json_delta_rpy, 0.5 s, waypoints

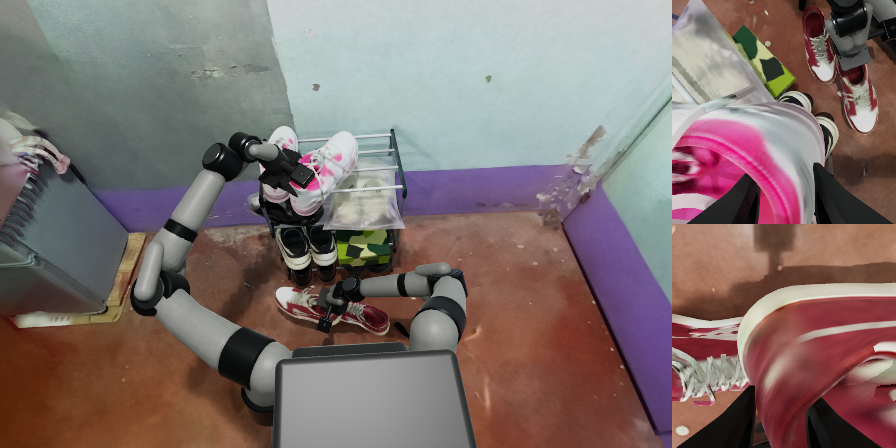R 319 26 199, 2 5 -100, 38 93 5, 26. L 452 91 716, -7 -39 -92, -73 64 -22, 28. Camera -129 15 1448, 54 -1 -84, -6 -100 -2

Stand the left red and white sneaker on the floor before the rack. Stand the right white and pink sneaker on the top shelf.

{"right": {"position": {"x": -8.7, "y": 27.2, "z": -61.1}, "rotation": {"roll": 2.4, "pitch": -0.9, "yaw": 3.0}, "grip": 0.22}, "left": {"position": {"x": 52.7, "y": -33.1, "z": -5.9}, "rotation": {"roll": 3.3, "pitch": 5.3, "yaw": 13.7}, "grip": 0.25}}
